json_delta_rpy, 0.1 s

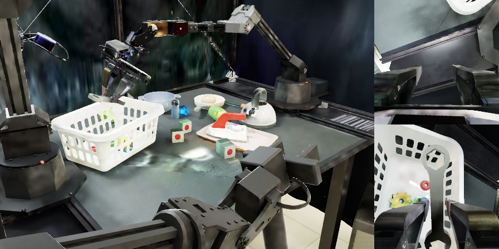R 130 211 152, 7 60 -80, 86 38 36, 22. L 217 434 191, 3 1 -100, -95 32 -2, 46. Camera -720 629 448, 71 -59 -38, -63 -77 0

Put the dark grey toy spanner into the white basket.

{"right": {"position": {"x": -0.4, "y": -1.3, "z": -18.8}, "rotation": {"roll": -1.1, "pitch": 0.2, "yaw": -0.1}, "grip": 0.00}}
